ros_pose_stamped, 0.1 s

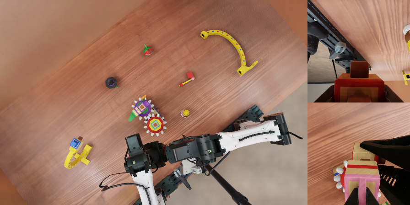R 134 52 239, 12 32 -94, 36 87 34, 5. L 145 84 174, -24 -59 -77, 94 -35 -3, 31. Camera 253 65 1273, 7 -6 -100, -61 -79 0
right_pose: {position: {x: 0.1343, y: 0.0519, z: 0.2388}, orientation: {x: 0.190, y: 0.966, z: 0.170, w: 0.029}}
right_gripper: {position: 0.0053}
left_pose: {position: {x: 0.1446, y: 0.0838, z: 0.1735}, orientation: {x: 0.771, y: 0.539, z: -0.286, w: 0.183}}
left_gripper: {position: 0.0311}

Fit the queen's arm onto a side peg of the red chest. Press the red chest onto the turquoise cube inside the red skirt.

right_pose: {position: {x: 0.1308, y: 0.0560, z: 0.2415}, orientation: {x: 0.183, y: 0.967, z: 0.178, w: 0.017}}
right_gripper: {position: 0.0000}
left_pose: {position: {x: 0.1444, y: 0.0865, z: 0.1706}, orientation: {x: 0.772, y: 0.544, z: -0.278, w: 0.177}}
left_gripper: {position: 0.0000}
